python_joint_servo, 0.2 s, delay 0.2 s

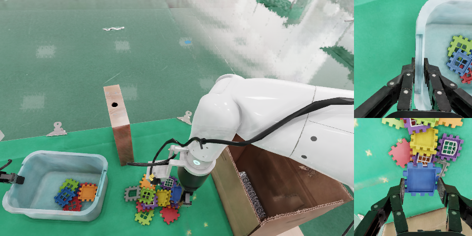R joints 103 -66 -94 68 -100 -75 62, 430 -184 110, 5 3 -100, 96 -28 4, 50. L joints -94 63 65 -32 103 64 -75, 566 282 108, 28 -14 -95, -26 -96 7, 13. Camera 222 -55 745, 60 -22 -77, -23 -97 10
right.servo_j([1.800, -1.147, -1.639, 1.185, -1.739, -1.310, 1.083])
right.gripper.move(0.050)
left.servo_j([-1.632, 1.095, 1.134, -0.563, 1.791, 1.116, -1.304])
left.gripper.move(0.013)

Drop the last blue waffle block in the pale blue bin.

right.servo_j([1.837, -1.171, -1.604, 1.234, -1.725, -1.307, 1.146])
right.gripper.move(0.039)
left.gripper.move(0.003)
